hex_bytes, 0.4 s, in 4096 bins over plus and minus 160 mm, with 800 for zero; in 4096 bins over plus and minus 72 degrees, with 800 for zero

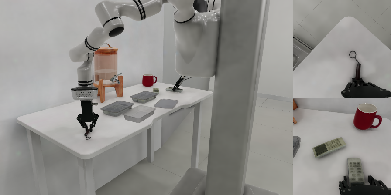R 213 397 1591, -45 86 23, 45 -1 89, 62. L -252 415 910, 0 100 0, -100 0 -6, 12. Camera 425, 0 28 96, 100 0 0

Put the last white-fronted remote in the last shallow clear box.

7FD8048317FB8007FF858800800800800800800FFF
